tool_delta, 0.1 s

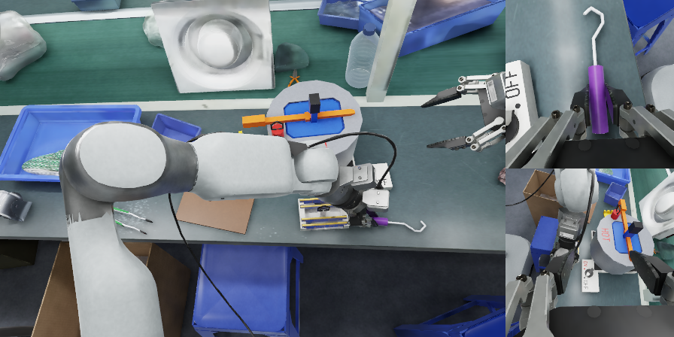R 228 520 322, -74 66 16, -1 -24 97, 69. L 187 839 266, 49 87 -7, -14 0 -99, 18. Camera 850, -11 89 45, 99 12 0

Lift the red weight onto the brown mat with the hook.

R500500500500500500501 L502501497500500500482
